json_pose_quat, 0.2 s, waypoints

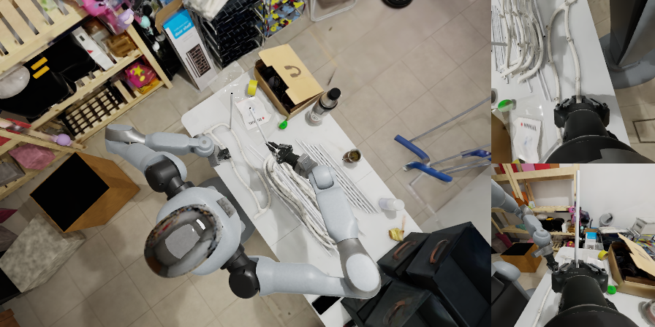R 385 102 324, -14 85 -51, 99 14 -3, 9. L 230 209 16, 26 -25 -93, -91 26 -33, 14. Camera 166 -11 1401, 8 10 -99, 77 -64 0
{"right": {"position": [0.385, 0.102, 0.324], "rotation": [0.384, -0.576, -0.650, -0.314], "gripper": 0.009}, "left": {"position": [0.230, 0.209, 0.016], "rotation": [0.031, -0.581, 0.792, -0.183], "gripper": 0.014}}

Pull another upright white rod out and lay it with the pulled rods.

{"right": {"position": [0.408, 0.075, 0.313], "rotation": [0.346, -0.594, -0.663, -0.296], "gripper": 0.000}, "left": {"position": [0.224, 0.212, 0.011], "rotation": [0.026, -0.584, 0.792, -0.176], "gripper": 0.000}}
